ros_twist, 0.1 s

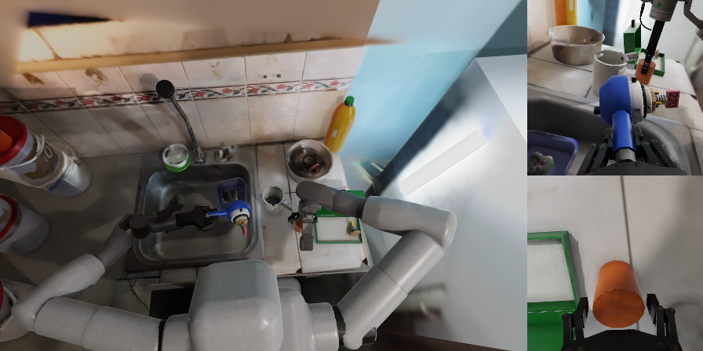R 341 -200 214, 0 -1 -100, 8 100 -1, 71. L 377 127 279, 18 -95 -25, -95 -24 21, 24. Camera 42 -45 1238, 45 -2 -89, -8 -100 -2

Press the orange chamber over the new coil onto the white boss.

right_twist: {linear: {x: -0.007, y: 0.002, z: -0.008}, angular: {x: 0.00, y: 0.00, z: 0.00}}
right_gripper: {position: 0.072}
left_twist: {linear: {x: -0.015, y: -0.004, z: 0.005}, angular: {x: -0.15, y: 0.59, z: 0.22}}
left_gripper: {position: 0.000}
